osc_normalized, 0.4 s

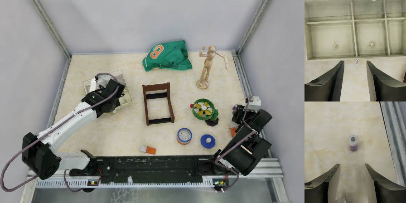R 273 -458 56, 89 -11 -44, -13 -99 -2, 39. L 288 209 167, 69 26 -68, 34 -94 -2, 35. Camera -165 -23 952, 50 2 -87, 0 -100 -3

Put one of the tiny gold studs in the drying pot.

[0.000, 0.000, 0.000, 0.000, 0.000, 0.000, 0.06, 0.066, -0.111, -0.104, 0.076, 0.460, -0.709, 0.39]
